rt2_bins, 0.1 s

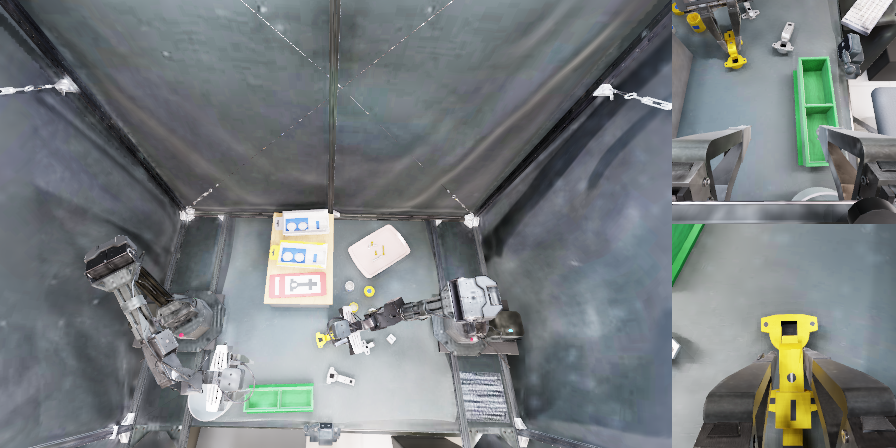R -50 -4 25, -20 76 -62, 97 26 0, 18. L -173 222 179, 1 -60 -80, -100 0 -1, 62. Camera -164 1 1135, 44 -2 -90, 1 -100 3

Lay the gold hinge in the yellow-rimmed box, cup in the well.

0 132 129 138 133 132 127 255 128 128 128 128 128 128 2
